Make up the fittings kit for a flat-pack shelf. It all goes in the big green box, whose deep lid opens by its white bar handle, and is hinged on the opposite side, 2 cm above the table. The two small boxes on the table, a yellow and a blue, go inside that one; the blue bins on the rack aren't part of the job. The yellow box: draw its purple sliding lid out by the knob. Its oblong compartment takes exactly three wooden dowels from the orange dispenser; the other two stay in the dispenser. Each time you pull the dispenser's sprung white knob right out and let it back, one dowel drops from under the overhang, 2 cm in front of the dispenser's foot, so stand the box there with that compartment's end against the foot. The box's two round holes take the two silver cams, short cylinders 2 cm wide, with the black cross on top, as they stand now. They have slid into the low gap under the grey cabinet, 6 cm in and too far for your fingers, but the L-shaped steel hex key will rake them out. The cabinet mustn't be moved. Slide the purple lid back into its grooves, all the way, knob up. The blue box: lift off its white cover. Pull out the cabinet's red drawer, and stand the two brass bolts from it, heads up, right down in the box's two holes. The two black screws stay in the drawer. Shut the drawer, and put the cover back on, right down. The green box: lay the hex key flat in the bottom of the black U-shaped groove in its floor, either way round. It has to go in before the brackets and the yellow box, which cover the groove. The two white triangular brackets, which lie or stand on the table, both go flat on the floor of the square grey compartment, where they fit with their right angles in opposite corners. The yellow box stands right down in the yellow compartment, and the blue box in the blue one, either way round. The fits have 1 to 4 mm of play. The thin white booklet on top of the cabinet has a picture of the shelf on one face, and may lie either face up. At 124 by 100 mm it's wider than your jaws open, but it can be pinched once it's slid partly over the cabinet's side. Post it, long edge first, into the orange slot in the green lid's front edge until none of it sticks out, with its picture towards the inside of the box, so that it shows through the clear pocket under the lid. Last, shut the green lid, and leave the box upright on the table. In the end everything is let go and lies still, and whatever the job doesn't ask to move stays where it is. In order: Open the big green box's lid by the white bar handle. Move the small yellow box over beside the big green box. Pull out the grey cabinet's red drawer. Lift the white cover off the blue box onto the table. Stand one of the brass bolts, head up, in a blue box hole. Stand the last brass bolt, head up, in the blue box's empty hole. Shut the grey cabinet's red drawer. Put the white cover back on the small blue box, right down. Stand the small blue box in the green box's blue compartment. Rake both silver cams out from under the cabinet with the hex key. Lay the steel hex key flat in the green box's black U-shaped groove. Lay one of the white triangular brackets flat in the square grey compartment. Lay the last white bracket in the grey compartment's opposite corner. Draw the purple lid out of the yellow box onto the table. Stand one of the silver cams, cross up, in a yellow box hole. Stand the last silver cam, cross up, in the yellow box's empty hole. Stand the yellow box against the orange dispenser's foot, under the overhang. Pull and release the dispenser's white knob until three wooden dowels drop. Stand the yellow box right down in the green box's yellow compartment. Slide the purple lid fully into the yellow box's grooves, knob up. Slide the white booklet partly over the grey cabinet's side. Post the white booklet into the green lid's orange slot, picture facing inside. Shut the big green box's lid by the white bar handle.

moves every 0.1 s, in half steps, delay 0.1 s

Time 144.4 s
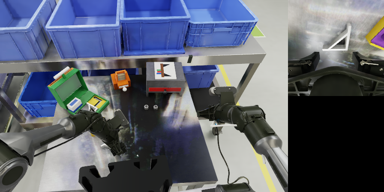C549 R568651359492576564400498490020 L471680344530594517446502584082

L500506498
L500506500
L500506500
hold
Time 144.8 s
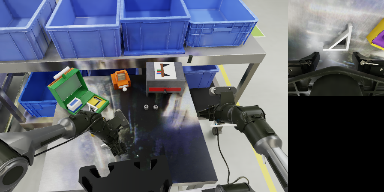C549 R568651359492576564400498490020 L471680344530594516446503584082

hold
hold
hold
L502510500
L502520502
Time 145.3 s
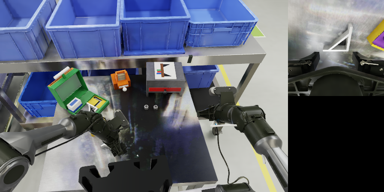C549 R568651359492576564400498490020 L471681344530594516446503584082

L504526503
L504524501
L502514500500500498492
L500506500500500498492
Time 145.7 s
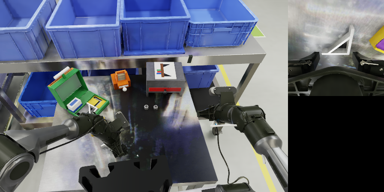C549 R568651359492576564400498490020 L472684344530594516445503584080

hold
hold
hold
hold
